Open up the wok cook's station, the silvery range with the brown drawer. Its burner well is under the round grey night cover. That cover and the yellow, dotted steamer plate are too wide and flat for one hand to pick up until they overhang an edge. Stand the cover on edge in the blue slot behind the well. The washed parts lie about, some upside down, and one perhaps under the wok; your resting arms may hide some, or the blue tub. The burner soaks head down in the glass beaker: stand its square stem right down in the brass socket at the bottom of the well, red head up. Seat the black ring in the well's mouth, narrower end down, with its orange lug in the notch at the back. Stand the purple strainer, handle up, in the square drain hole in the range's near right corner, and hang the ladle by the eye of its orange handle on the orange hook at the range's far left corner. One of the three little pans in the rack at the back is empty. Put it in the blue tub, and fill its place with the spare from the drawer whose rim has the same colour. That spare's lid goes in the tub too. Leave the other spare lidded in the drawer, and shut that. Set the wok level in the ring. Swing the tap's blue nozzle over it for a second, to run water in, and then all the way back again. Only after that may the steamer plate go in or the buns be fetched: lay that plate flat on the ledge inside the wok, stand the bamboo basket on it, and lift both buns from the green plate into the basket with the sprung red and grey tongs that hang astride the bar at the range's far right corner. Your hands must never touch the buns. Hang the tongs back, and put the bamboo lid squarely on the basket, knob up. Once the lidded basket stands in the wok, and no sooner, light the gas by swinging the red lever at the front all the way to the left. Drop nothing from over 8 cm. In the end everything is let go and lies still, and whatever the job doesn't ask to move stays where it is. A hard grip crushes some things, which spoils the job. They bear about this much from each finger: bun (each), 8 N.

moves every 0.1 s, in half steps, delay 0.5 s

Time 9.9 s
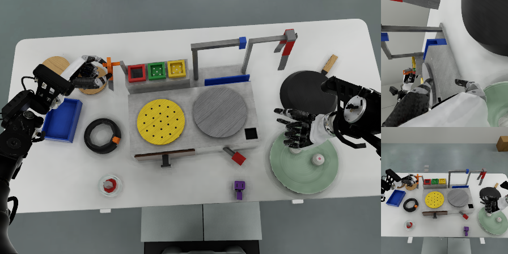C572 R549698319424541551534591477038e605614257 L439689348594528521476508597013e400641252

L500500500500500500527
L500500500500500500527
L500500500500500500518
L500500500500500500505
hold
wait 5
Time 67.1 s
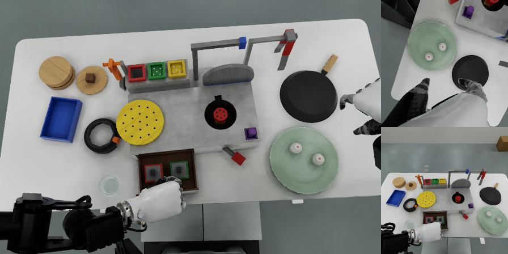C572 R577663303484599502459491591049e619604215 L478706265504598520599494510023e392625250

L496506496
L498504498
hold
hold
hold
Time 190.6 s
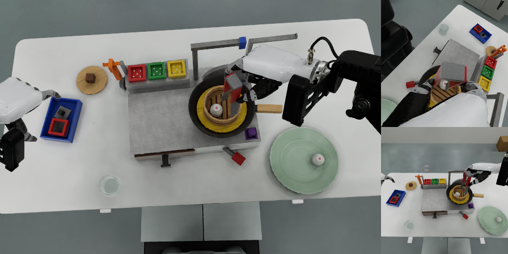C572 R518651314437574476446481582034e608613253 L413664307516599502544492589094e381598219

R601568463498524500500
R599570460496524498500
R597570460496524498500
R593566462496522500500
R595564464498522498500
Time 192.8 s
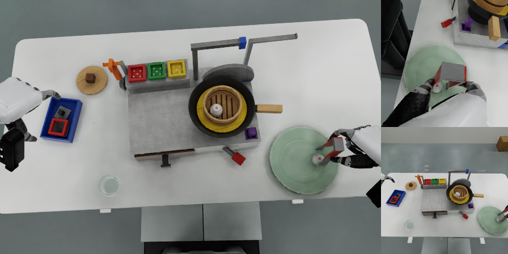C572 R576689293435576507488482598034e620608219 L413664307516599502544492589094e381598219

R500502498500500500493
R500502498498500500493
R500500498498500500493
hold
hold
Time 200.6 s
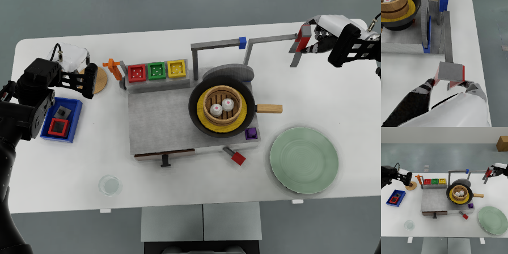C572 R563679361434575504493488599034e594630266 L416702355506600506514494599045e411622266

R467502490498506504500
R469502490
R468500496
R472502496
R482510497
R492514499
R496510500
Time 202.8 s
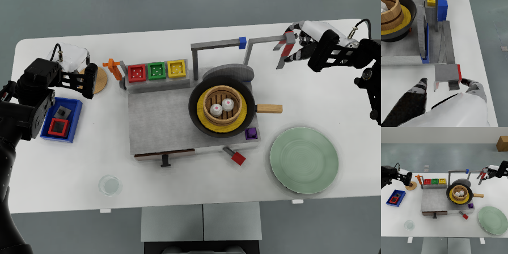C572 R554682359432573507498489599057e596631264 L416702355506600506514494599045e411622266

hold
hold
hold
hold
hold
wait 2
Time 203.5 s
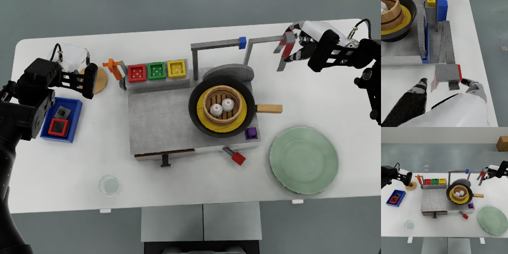C572 R554682359432573507498489599057e596631264 L416702355506600506514494599045e411623266

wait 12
L500518500
L500536500
L502542498
L502536498500502500500
L502524500
L500518498
L500508500500502500460
L500504500500500500460
L500500500500500500482
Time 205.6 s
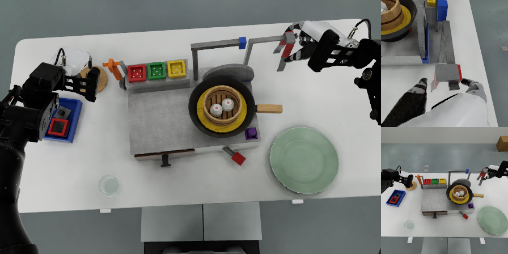C572 R553682359432573507498489599057e596631264 L416708355506600506514493599045e413627266

L500500500500500500482
L500500500500500500482
hold
hold
hold
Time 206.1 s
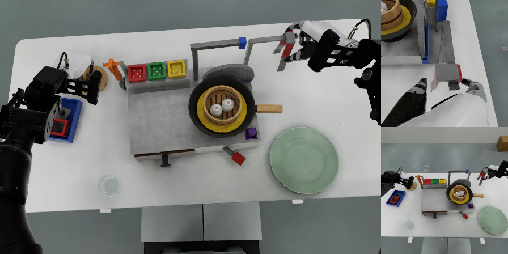C572 R553682359432573507498489599057e596631264 L416711355506600506515493599021e414630266

hold
R522492501 L500472500
R546484505 L500444500
R561478490503500492500 L496408502502504502490
R554474467503496486500 L494392500502508502490
R545468429505490478500 L494376496502512500490
R544464403506486470500 L497366492504514500490
R544462387508484466500 L499362490504514500490
R548460387508484466500 L501360490504514500490
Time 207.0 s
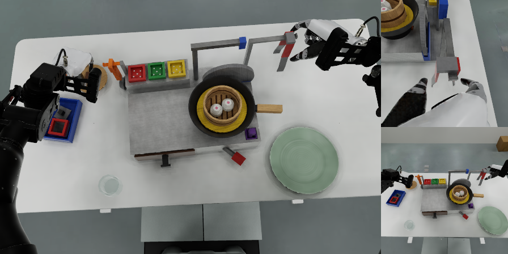C572 R558680359433574506496489599057e598629263 L418705354506600505516494599021e412624266

R546460387508484466500 L501362490504516500490
R545460389508484466500 L503362490502516500490
R541460388508484466500 L511366489502516500490
R539462392508484468500 L523366489504518500490
R532468414506488474500 L553386487504524500490
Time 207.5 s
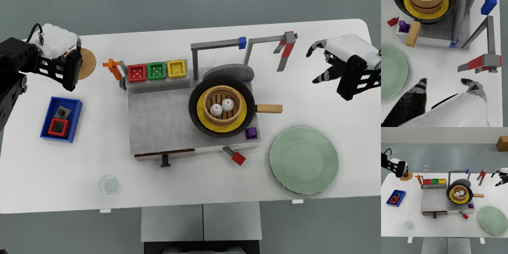C572 R566673337451587502481487597057e612618247 L419676351507600504528494596021e405604260

R528472434505492480500 L581404489504528500490
R516482467505496490500 L609446489502530502490
R509492491 L621476492502528502490
L629508490500526502490
L627522494502524500490
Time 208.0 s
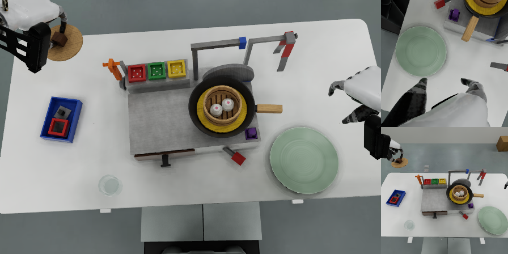C572 R575665310477597501462490592057e619606223 L423645347508600503544494590021e405591255

L627530492500524500490
L625536492500524500490
L625540488500524500490
L621544482500524500490
L618550474500528502490
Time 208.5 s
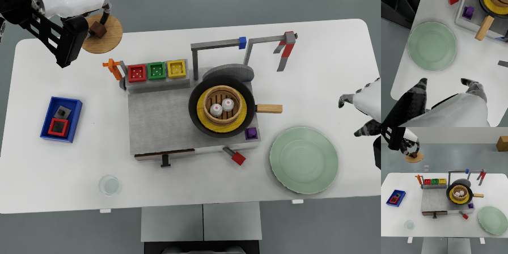C572 R577663303483599502459491591057e619604215 L451637344508600502564493577021e414587258

L615556465498530502490
L603564453498530502490
L594570444500532500490
L580574435500532500490
L571574430498530500490
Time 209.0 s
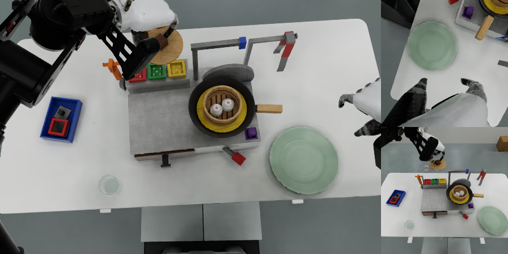C572 R577663303483599502459491591057e619604215 L481646341508600502578493562021e425590265

L556560442498524502490
L543548455500520502490
L524524477500510500490e506518506
L507510492e498512504
hold
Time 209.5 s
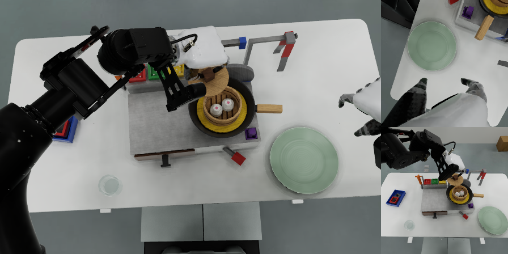C572 R577663303483599503459491591057e619604215 L505662328508600499592493538021e434596269

L496500506
L498500504
L498500504
L498500504
hold
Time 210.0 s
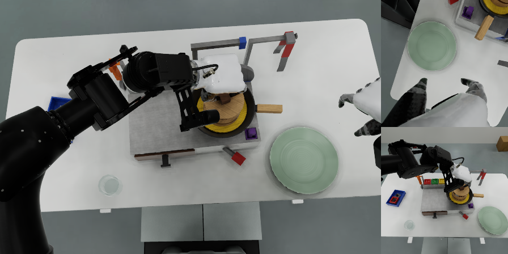C572 R577663303483599503459491591057e619604215 L512670320508600497596493527021e437600271

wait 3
L498514500
L498528500
L498530496
L502524494
L502512496502502500526
L502506498502502500526
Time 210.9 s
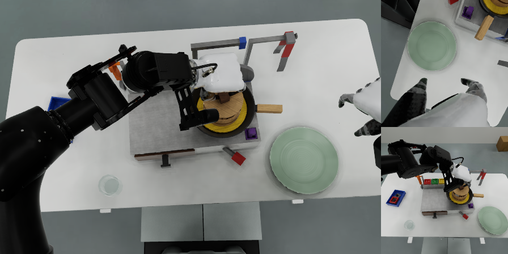C572 R577663303483599503459491591057e619604215 L512670321508600498596493528021e437600271

L502502498500502500520
L500502498500500500505
L500504496
L500502496
hold
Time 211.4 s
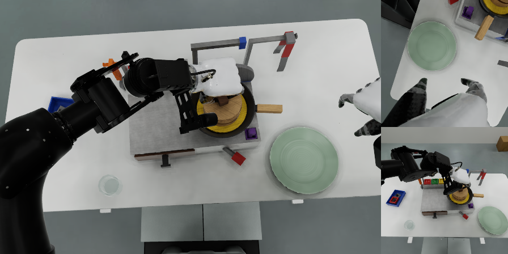C572 R577663303483599503459491591057e619604215 L512675321508600498596493528028e436602271

hold
hold
hold
hold
R482514495500496498500 L500476500
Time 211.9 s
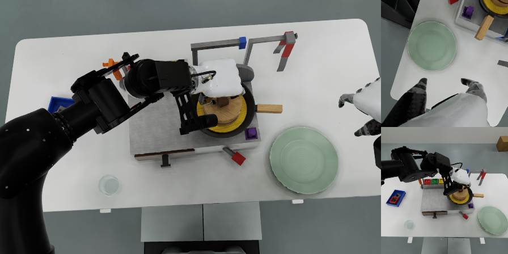C572 R577663303483599503459491591057e619604215 L512675320508600498596493527037e436602271

R467528488500492494500 L500452500
R441552476501484492510 L478448499500494500500
R426564471503480490510 L452460495500488498500
R412572466501476490506 L412476492498480498500
R408574466501476490500 L385486488498474498500
R408576464501474490509 L371492488498470498500
R406576462501474490509 L373492486498468496500
R408574464501476490512 L373492486498468496500
R408572464501476490510 L373492486498470496500
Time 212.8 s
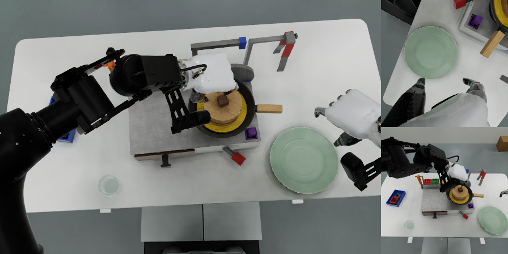C572 R566673300490599504449491586063e619606220 L505667319508600498594493533037e429596268

R424558469498480494507 L373492488498470496500
R438544472498484496500 L373492488498470498500
R467524486500490498500 L373492486498470498500
R486510493 L373492486500470496500
R500504498 L373494484500468496500
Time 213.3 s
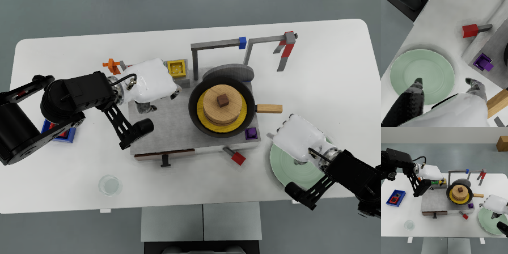C572 R546691293501600507433495574073e617615237 L475666315511599498583492555037e406592255

R502504500 L373494484498468496500
L377492484498470496500
L379492486498470498500
L402494490500476498500
L424494491500482498500
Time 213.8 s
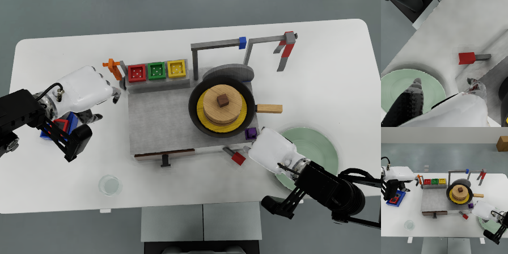C572 R536697289502600507426497567076e613622246 L443665311513599500566491575037e389593237

L460496495500492498500
L486498499
hold
hold
hold
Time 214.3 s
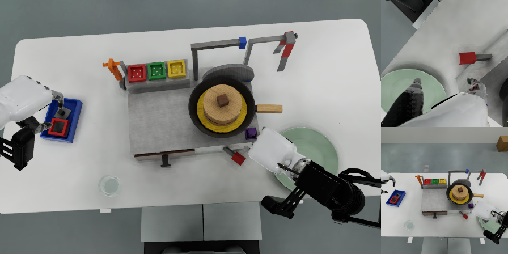C572 R536698289503600507426497567076e613622246 L416664308515599501546492588037e382597221

R500516498
R500532498
R498538498498502500500
R496536498
R496526498
R498518498
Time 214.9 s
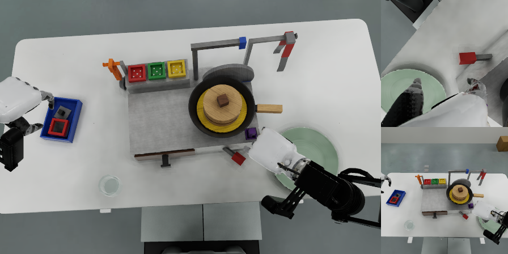C572 R536698289503600507426497567076e613622247 L413664307516599502544491589037e381597219

R493510489500498502500
R487504479
R474502466502494506500
R467504458503490510500e505528482
R455506459503488514500e503534486
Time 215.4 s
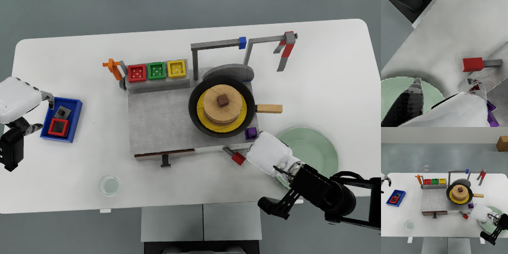C572 R536706289503600507427498568076e611627248 L413664307516599502544491589037e381597219

R452510463501488514500
R448510475499488514500
R447508488501490514500
R454508499501490510500
R464506502499492508500
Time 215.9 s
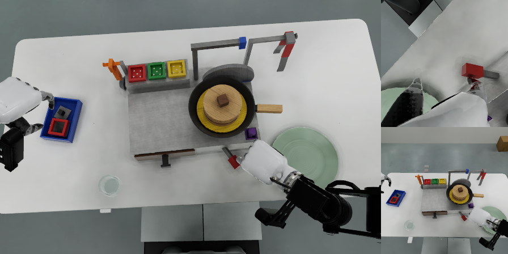C572 R531707284498599510424492564076e611631248 L413664307516599502544491589037e381597219

R476502506502494506500
R482498507
R490498505
R494498504
R496498502
